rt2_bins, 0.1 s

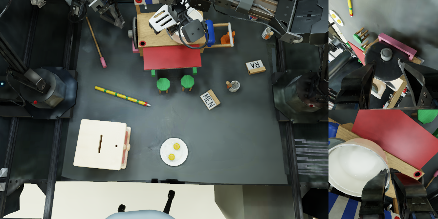R 168 13 184, 0 -2 -100, -61 80 -2, 4. L 235 196 127, -52 -54 -66, 77 5 -64, 39. Camera -239 26 818, 22 1 -97, 2 -100 -1

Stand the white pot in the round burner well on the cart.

0 129 128 126 128 128 128 255 128 128 128 128 128 128 86
